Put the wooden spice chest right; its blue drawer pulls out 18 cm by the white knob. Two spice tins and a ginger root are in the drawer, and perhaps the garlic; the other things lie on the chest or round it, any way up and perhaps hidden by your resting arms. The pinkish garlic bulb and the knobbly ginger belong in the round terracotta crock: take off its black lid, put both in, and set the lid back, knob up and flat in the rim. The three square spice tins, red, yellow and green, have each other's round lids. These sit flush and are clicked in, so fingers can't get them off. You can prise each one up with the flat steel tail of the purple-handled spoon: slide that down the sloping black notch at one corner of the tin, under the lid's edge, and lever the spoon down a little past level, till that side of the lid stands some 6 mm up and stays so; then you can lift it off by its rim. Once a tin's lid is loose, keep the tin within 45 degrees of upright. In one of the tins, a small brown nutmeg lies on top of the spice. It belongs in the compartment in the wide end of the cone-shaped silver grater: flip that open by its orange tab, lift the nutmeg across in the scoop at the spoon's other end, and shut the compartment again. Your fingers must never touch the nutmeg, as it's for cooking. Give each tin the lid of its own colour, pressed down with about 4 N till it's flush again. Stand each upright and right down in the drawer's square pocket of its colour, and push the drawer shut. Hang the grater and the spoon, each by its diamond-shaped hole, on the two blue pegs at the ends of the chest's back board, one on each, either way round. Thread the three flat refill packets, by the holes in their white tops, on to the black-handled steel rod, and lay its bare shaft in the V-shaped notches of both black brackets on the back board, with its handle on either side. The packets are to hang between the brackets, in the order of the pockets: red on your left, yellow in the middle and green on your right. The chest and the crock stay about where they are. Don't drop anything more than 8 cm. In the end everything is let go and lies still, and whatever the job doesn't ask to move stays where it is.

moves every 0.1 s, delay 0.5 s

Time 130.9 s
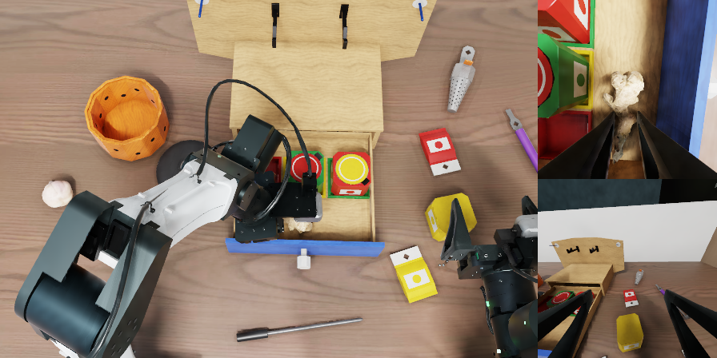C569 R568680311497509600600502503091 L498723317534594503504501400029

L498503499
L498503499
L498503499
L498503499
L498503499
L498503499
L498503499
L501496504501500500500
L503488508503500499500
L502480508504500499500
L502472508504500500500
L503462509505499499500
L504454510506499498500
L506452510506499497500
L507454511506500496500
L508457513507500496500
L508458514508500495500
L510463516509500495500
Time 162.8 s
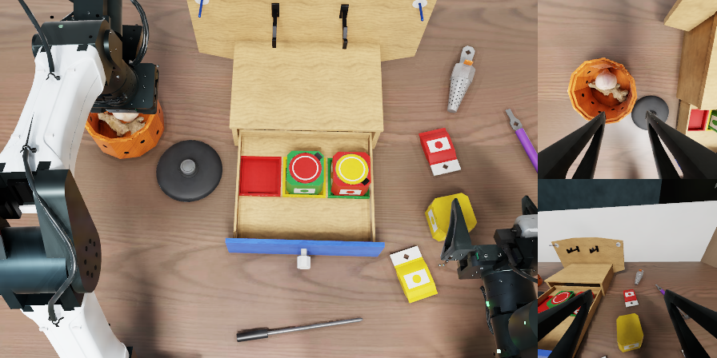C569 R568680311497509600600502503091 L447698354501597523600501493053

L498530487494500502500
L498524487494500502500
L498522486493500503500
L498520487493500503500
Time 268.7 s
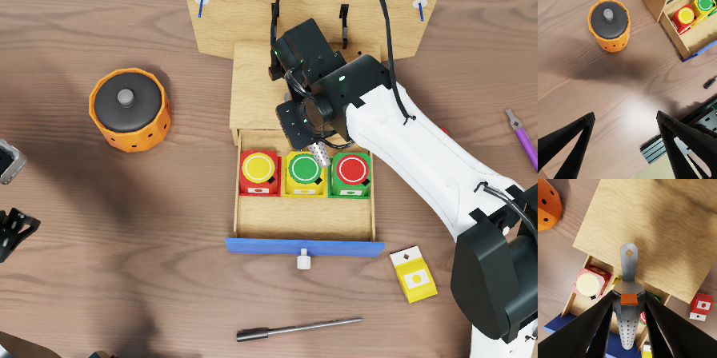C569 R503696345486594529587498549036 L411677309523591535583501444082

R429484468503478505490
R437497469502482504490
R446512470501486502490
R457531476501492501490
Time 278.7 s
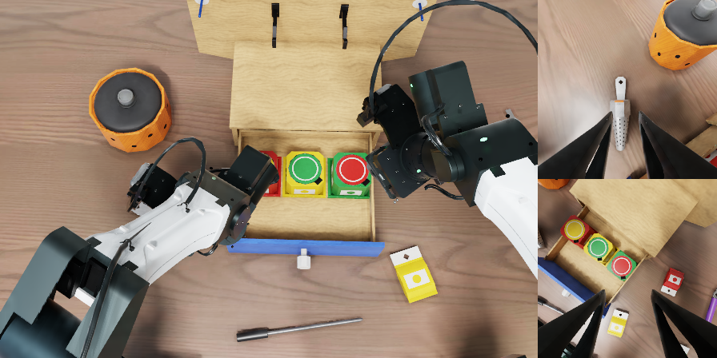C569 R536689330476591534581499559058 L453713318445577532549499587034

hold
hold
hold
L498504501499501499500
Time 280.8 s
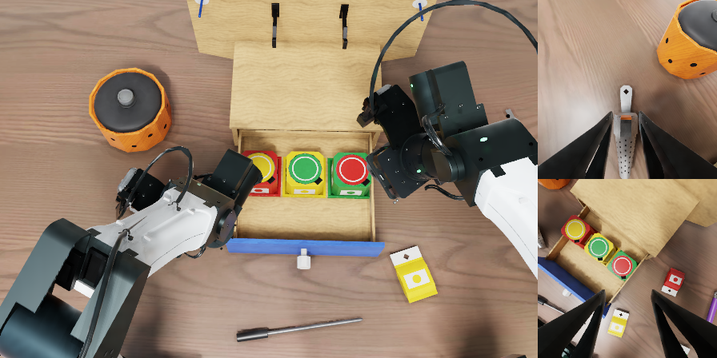C569 R536689330476591534581499559058 L448717319442575532547499588034

hold
hold
L501500500500500499465
L501500500500500500465
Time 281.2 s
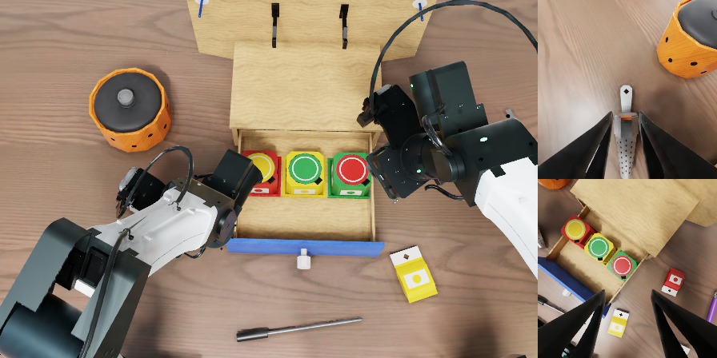C569 R536689330476591534581499559058 L448717319442575532548500588034

L501499500500500500488
L501499501500500500487
L501499501501500499487
hold
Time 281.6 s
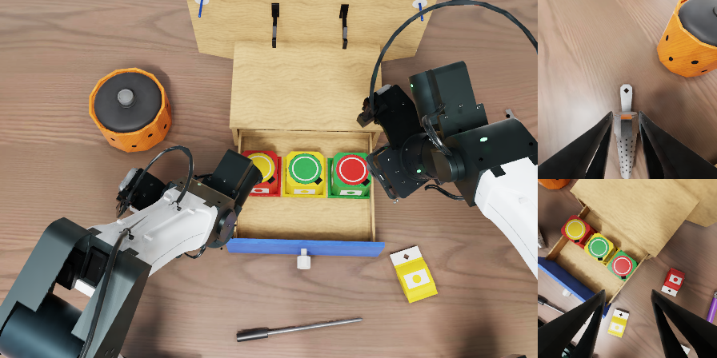C569 R536689330476591534581499559058 L448717318442575532548500588013

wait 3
L504493506503500498490
L507487512505500497490
L504487512502500493490
L500487511499500489490
L495489509496501485490
L495491509494502483490
L496495509491503482490
L498500508489504482490
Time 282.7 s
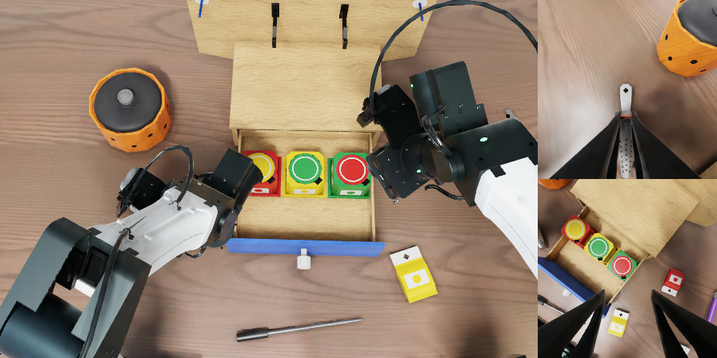C569 R536689330476591534581499559058 L449717319444576532548498588013

L499500508490504481490
L500499509491504480490
L500499509491504480490
L500500509491504480490
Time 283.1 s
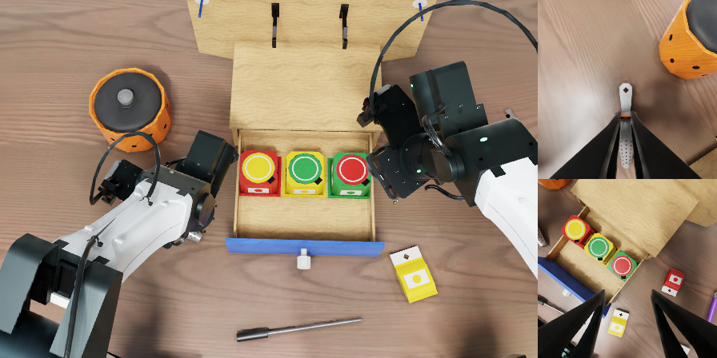C569 R536689330476591534581499559058 L446716320456586524546498589014

L500502509491504480490
L500502509492504480490
L500502509492504479490
L500502508492503479490
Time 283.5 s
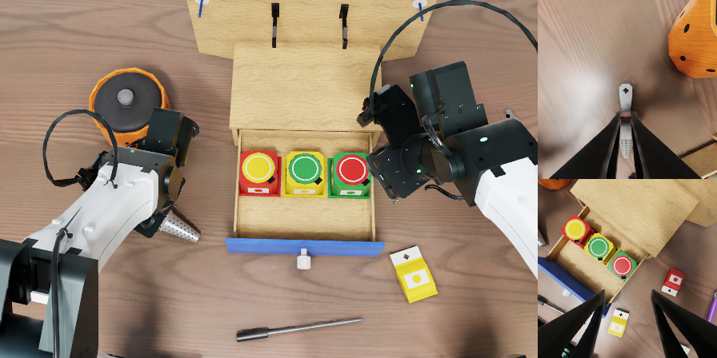C569 R536689330476591534581499559058 L443716321473595514546500589014

L501503507493503480490
L502504506495503482490
L503504505496503484490
L502504505495502484490
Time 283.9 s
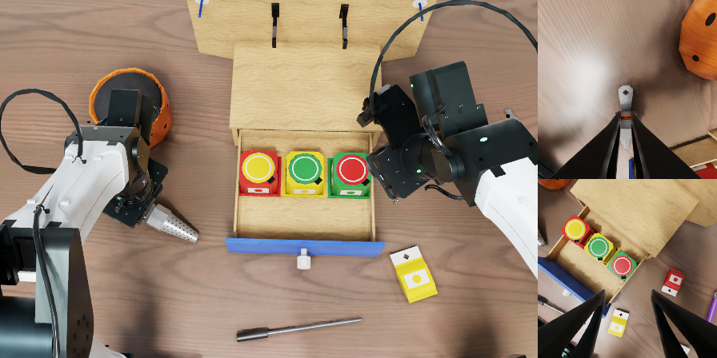C569 R536689330476591534581499559058 L441717322492600502546502589014

L501503505495501484490
L501502505497501488490
L502500505500501492490
L502499505501501495490
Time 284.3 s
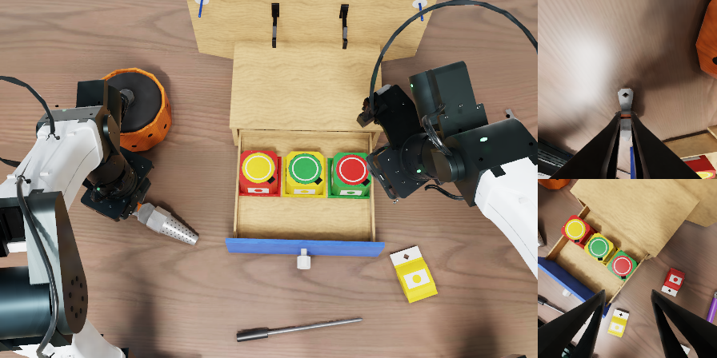C569 R536689330476591534581499559058 L440719322509599492547503588014

L501499505501500497490
L500499505
L500499505
L500499504
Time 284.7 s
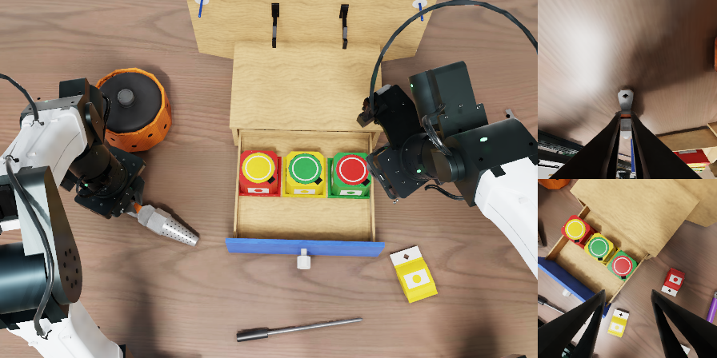C569 R536689330476591534581499559058 L440720322520597486548503587014

L499499502
hold
L500500501500500500521
L500500500500500500521
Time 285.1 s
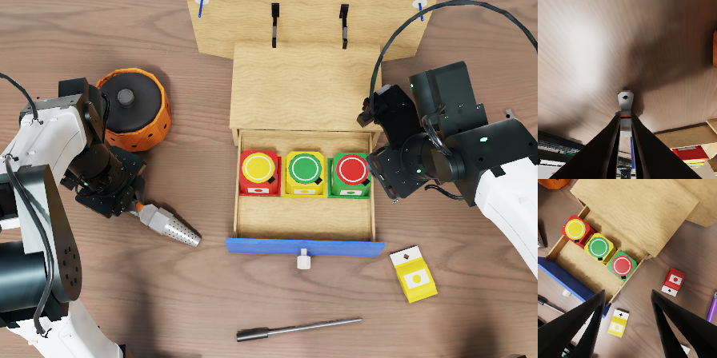C569 R536689330476591534581499559058 L441720322522597486549501587014

L500500500500500500516
hold
hold
hold
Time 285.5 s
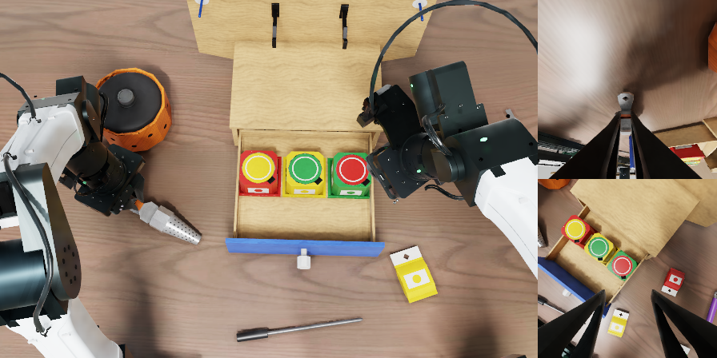C569 R536689330476591534581499559058 L441720323523596487548501587017

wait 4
R500503501499500499500 L500496501501500500500
R499507503 L501493502502501500500
R510511507499502499500 L499488502
R521514511499503500500 L497483503501501500500
R540522517499505500500 L495478505
R550527520499505501500 L494477507503500500500
R555526525501505502491 L496482506503500500500
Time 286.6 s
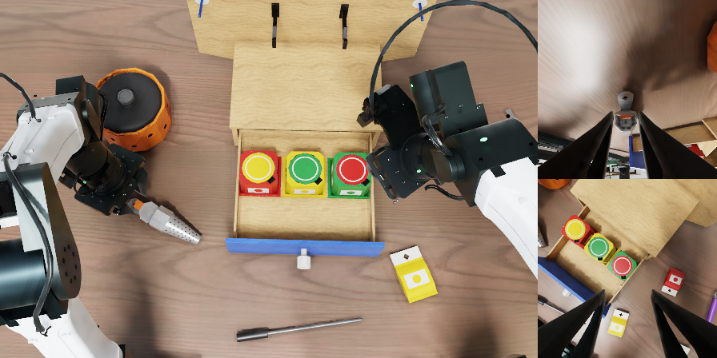C569 R536689330476591534581499559058 L441720323523596486548501587033

R555521530503503503491 L497487506504500501500
R555522529503502503486 L499491505504500501500
R555525527502502503491 L499492504504500501500
R556525528503502503500 L499492504504500501500
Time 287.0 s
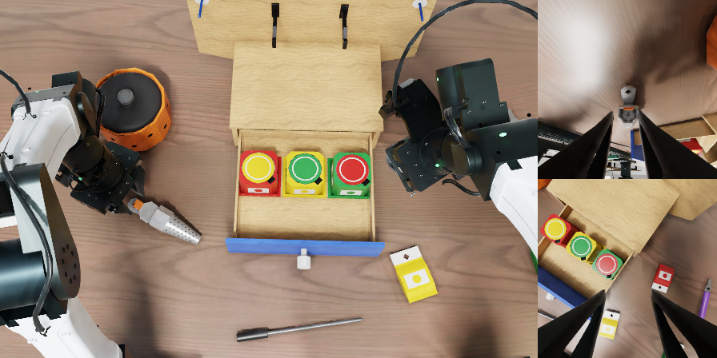C569 R549693335481591537586497551058 L440716322524596483549503587033

R556522530504502503500 L499492504503500501500
R557518533505502503500 L499493504503500501500
R558517535506503503500 L499495503
R550520529505502504500 L500497501
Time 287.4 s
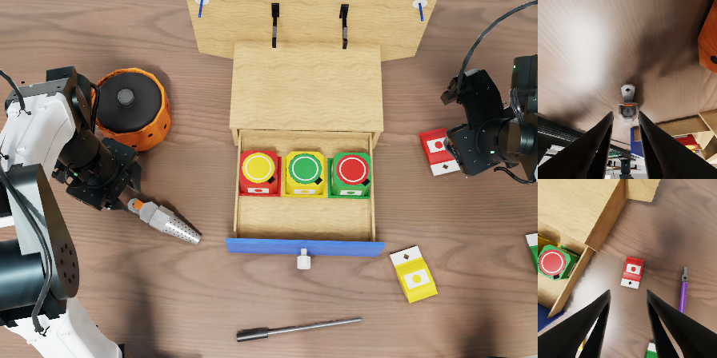C569 R572701343485590541591496542041 L439715323524596483549503587033

R541523521503502504500
R522522515503499504500
R508518513504498503500
R500510512504497502500
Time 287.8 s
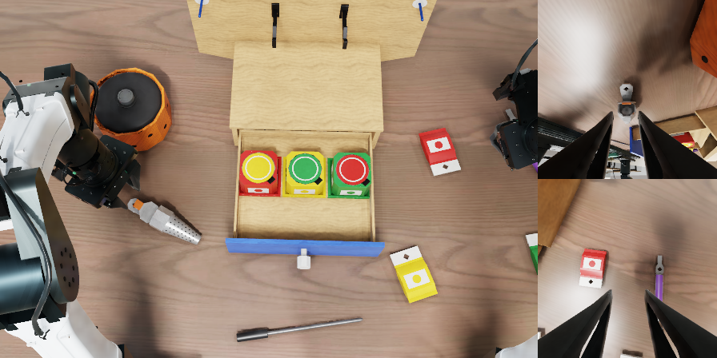C569 R593710350488589543594497534041 L439713323523596485549501587033

R497506509502498503500
R496506505501498503500
R496506505501498503500
R496505505501498503500
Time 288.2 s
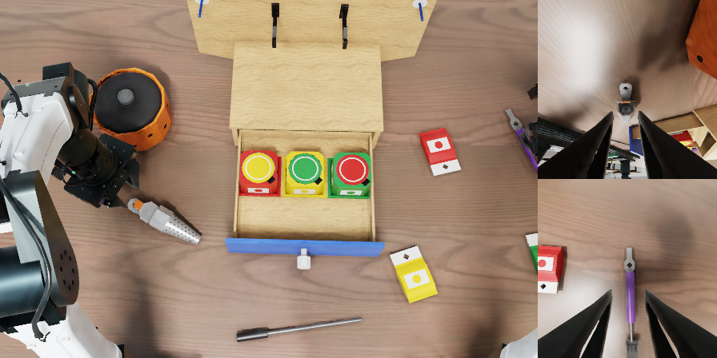C569 R605718353488589544595497530041 L439713324523596486549501587033

R496505505501498503500
R497504505501499503500
R498501505
R500498505
R500497504
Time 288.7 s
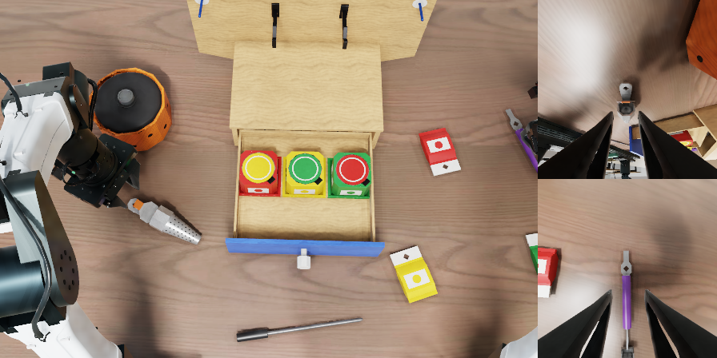C569 R605718354488588546595497531041 L439713324523596486549501587033

R501497504
R501498502
R501499502
hold
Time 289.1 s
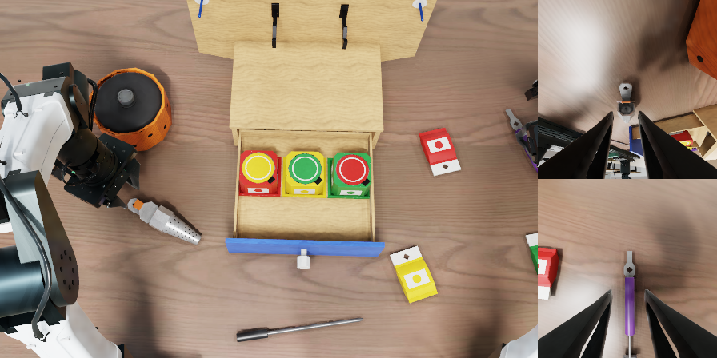C569 R604720354485588545595499532041 L439713324523596486549501587033

hold
hold
hold
R499505498
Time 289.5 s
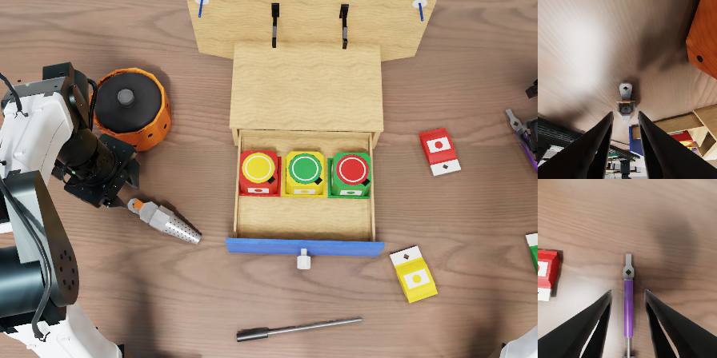C569 R604720355485587546595499532041 L439713324523596486549501587033

R499510497
R498513495498500501500
R496517492496500502500
R495518491496500502500
R495516492497500502500
R496515493
R496517493498500501500
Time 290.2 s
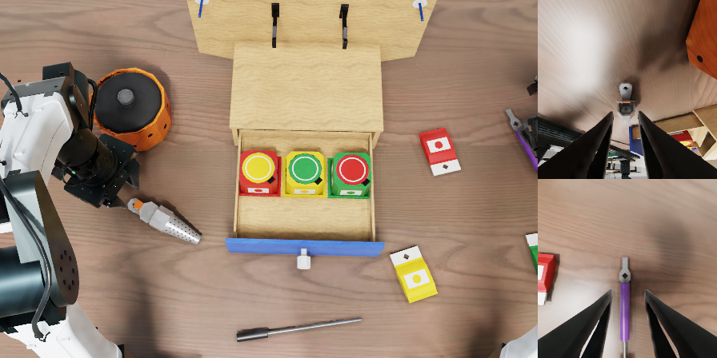C569 R605719356486586549595497532041 L439713324523596486549501587033

R496516493
R495513491497500502500
R494512488496500502500
R494511489497500502500
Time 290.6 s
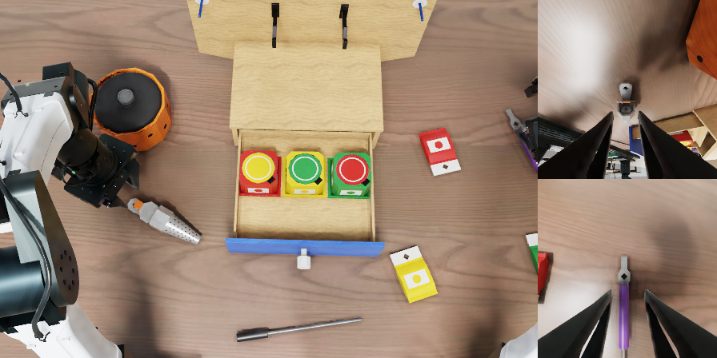C569 R605722357486587548595498532041 L439713324523596486549501587033

R494511489497500502500
R494511488496500502500
R495508491497500502500
R497504494
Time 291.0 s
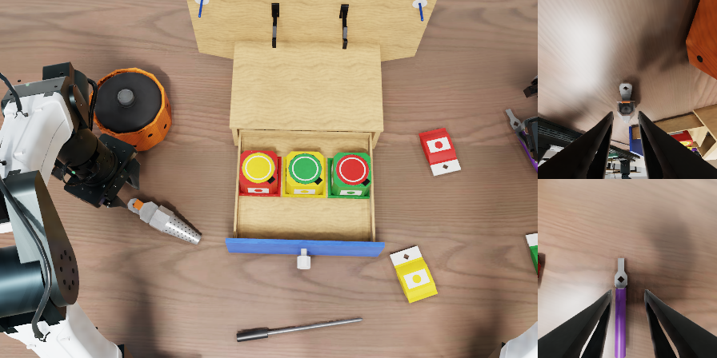C569 R605724358486586549595497532041 L439713324523596486549501587033

R498503496
R499501498
hold
R500500499499500500460
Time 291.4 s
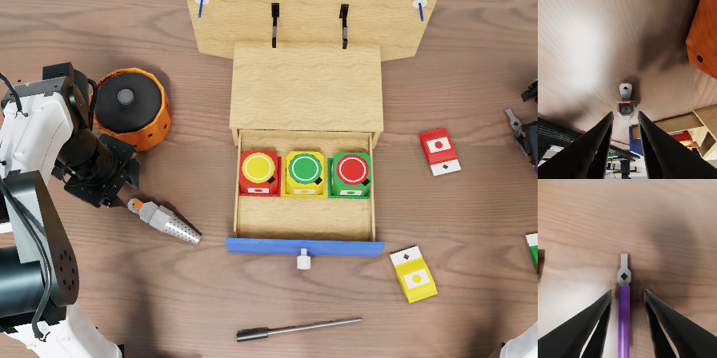C569 R605725356486587548595498532041 L439713324523596486549501587033

R500500500500500500460
R500500500500500500485
R501499501500500500488
R501500501500500500488
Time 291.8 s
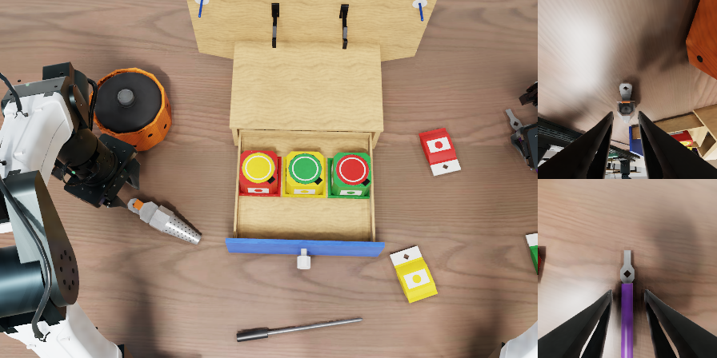C569 R604726355485587547595499532041 L439713324523596486549501587033

R500499501500500500488
hold
hold
hold
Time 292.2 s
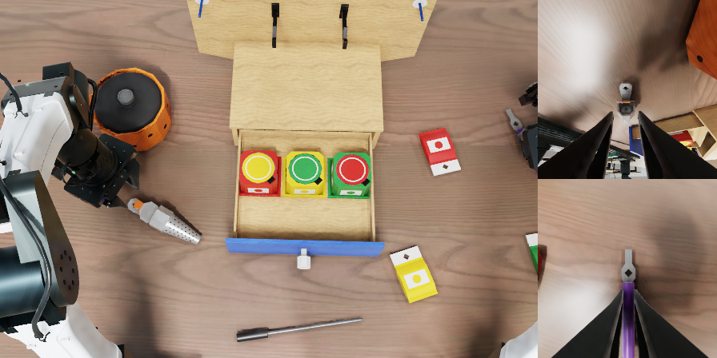C569 R604726355485587546595500532013 L439713324523596486549501587033

hold
R503491505502500499490
R505482510504500497490
R501473511504499497490
R498465512505498497490
R495459508504499496490
R492454505504499496490
R480451501503497494490
R471451497502496492490
R460448496502495490490
R454447494502495489490
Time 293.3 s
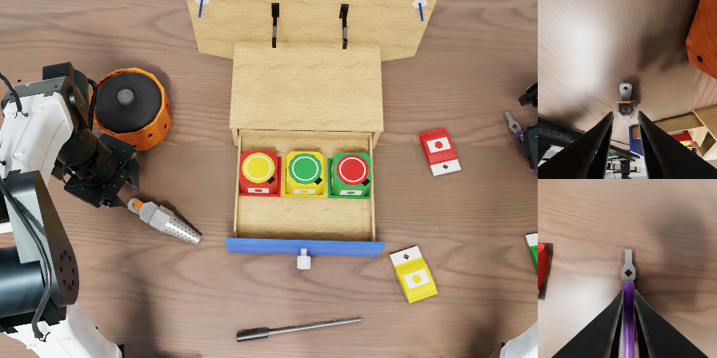C569 R602725353482589542594503533013 L439713324523596486549501587033

R452454487499495490490
R451461481497496490490
R452464480497497490490
R452462481498497490490
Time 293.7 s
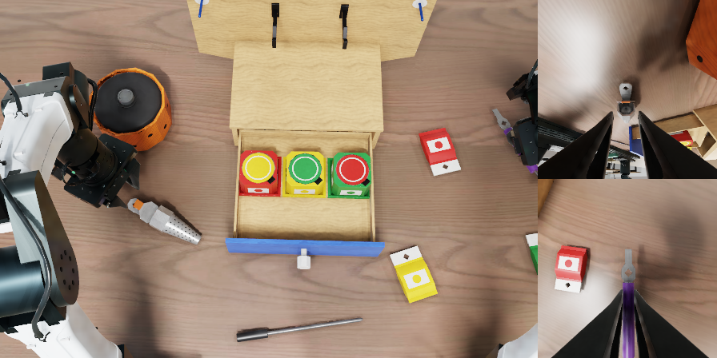C569 R591713351481591538592502539013 L439713324523596486549501587033

R452465483498497491490
R452468487498497491490
R451475488499497491490
R449480487500498491490
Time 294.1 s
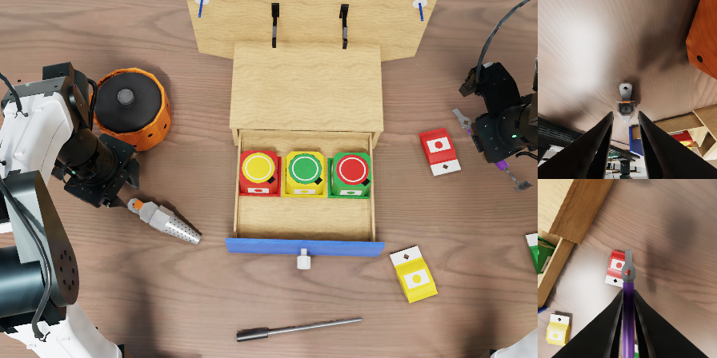C569 R570703344484595528587501549013 L439713324523596486549501587033

R447486486499498492490
R445491485499498492490
R443496486498498493490
R443499484497498493490
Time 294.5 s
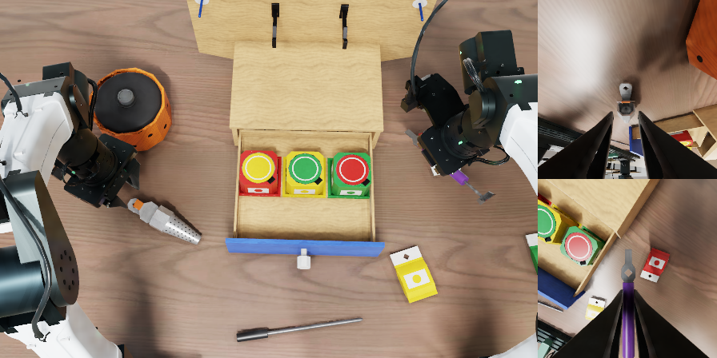C569 R550697334488598514581501558013 L439713324523596486549501587033

R443499485497498493490
R442498485498498494490
R452502493499500495490
R462506501501501496490
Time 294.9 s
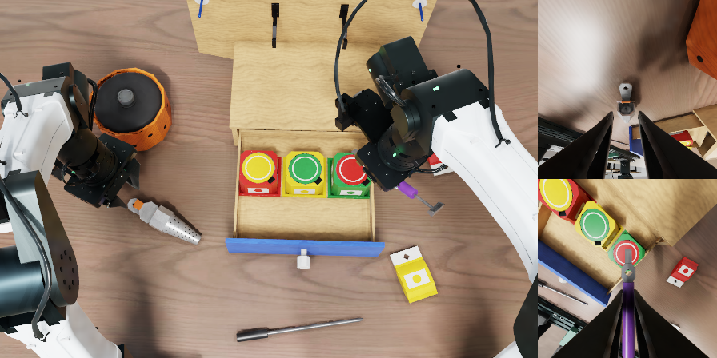C569 R529696326493600506575501566013 L439713324523596486549501587033

R477512510502503497490
R487515514503503498490
R493508513504502499490
R495500511505501500490
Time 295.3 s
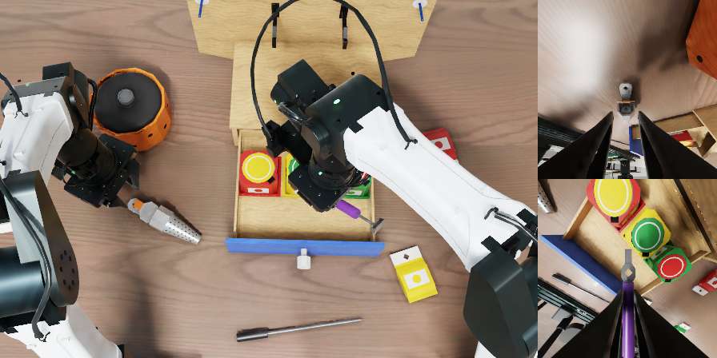C569 R509698318500600496570503571013 L439713324523596486549501587033

R496495511505501501490
R495494511506501501490
R495494511506500501490
R496494510505500501490
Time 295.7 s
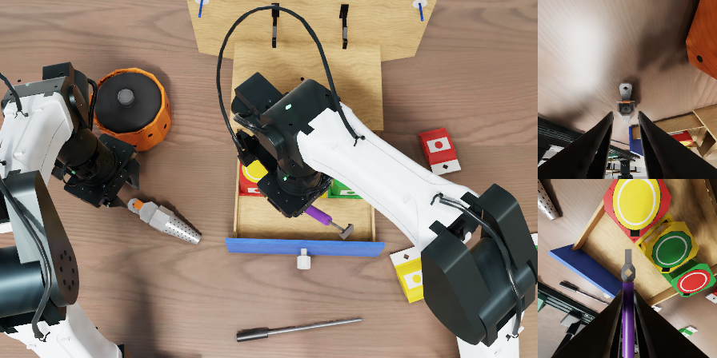C569 R505705318504600492572503570013 L439713324523596486549501587033

R498496508504500500490
R499498505503500499490
R500499503
hold
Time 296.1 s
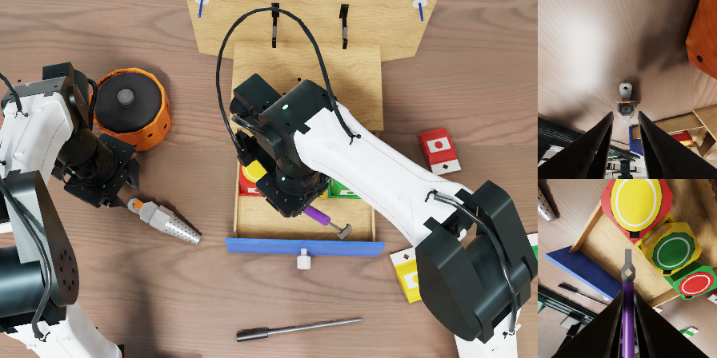C569 R504704319503600493572503569013 L439713324523596486549501587033

hold
hold
hold
hold
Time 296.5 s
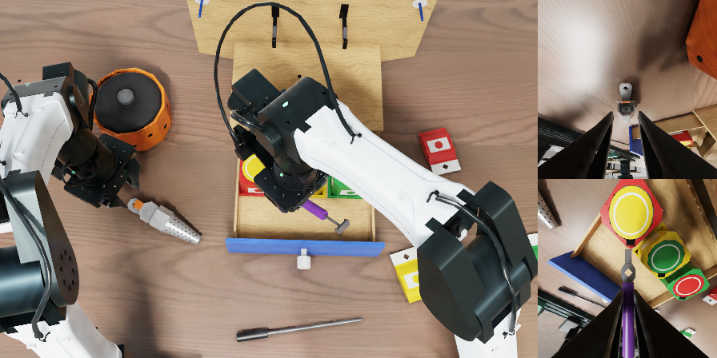C569 R504703321504600496572500569013 L439713324523596486549501587033

hold
R499502501
R499504501
R499505502
R500505502
R500506502500501499490
R500506502
R501504502
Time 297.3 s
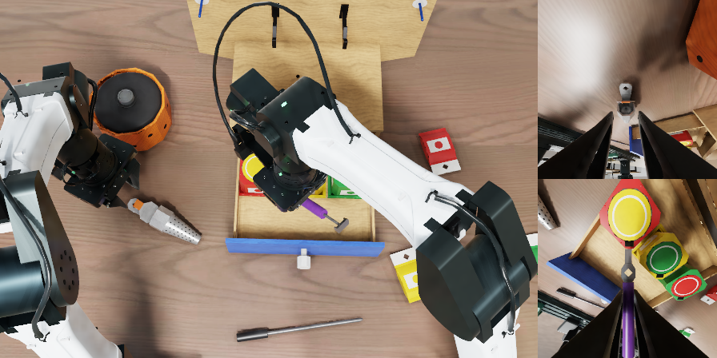C569 R503704322504600497572499569013 L439713324523596486549501587033

R501502501
hold
hold
R500501501
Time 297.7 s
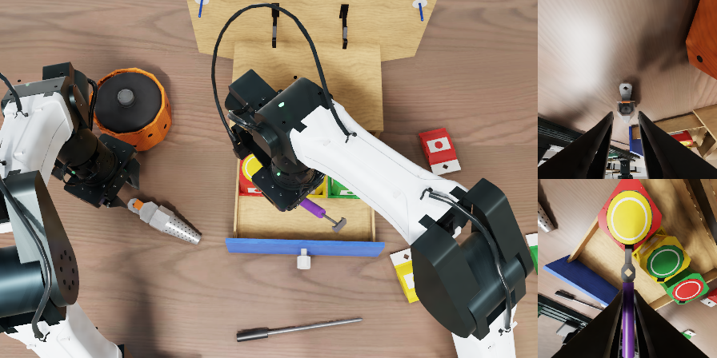C569 R503705322504600497572499569013 L439713324523596486549501587033

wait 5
R500502500501500501490
R499502501
R501504500501500501490
R501506500
R500507502500500502490
R499508501
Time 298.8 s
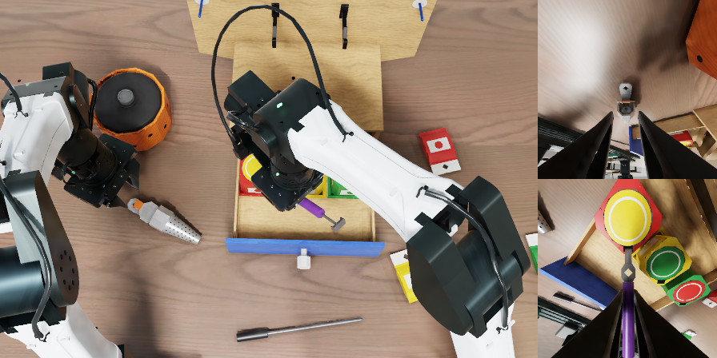C569 R502706323504600498573499569013 L439713324523596486549501587033

R502508497
R503507495
R502505495
R502504495
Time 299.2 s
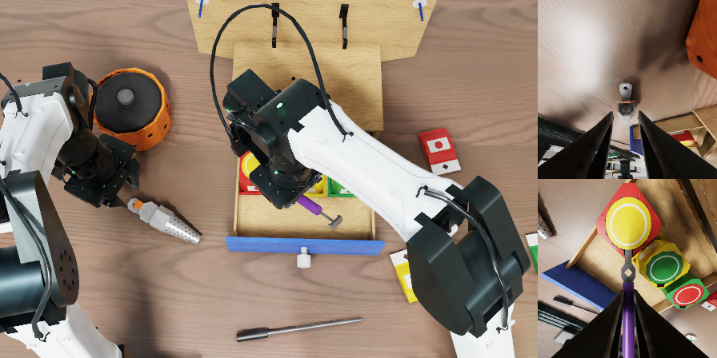C569 R501706325502600501573498569013 L439713324523596486549501587033

R503504496
R503504496
R503504496
R502504496
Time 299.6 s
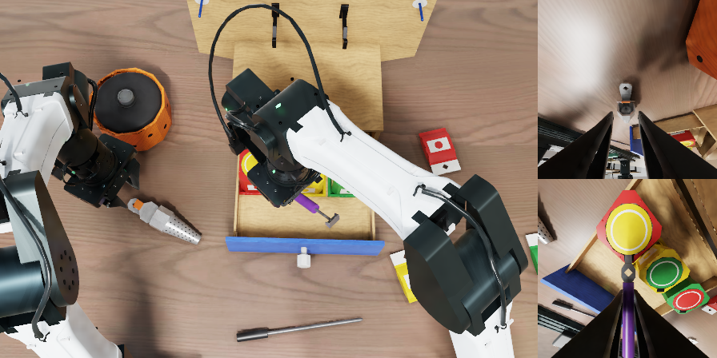C569 R501707325502600500573498569013 L439713324523596486549501587033

R502503497
R501501497
R501501498
R501501498
R501501498
R501501498
R501501498
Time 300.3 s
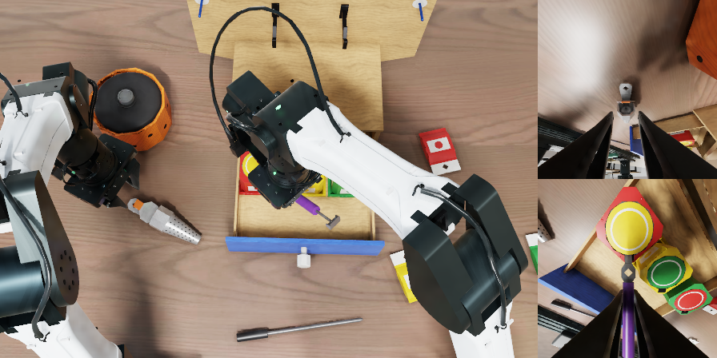C569 R501708325502600500573499569013 L439713324523596486549501587033

R501501498
R501501498
R501501498
R501501498
R501501498
R504499498
R508497498500501499490
R508498499502500502490
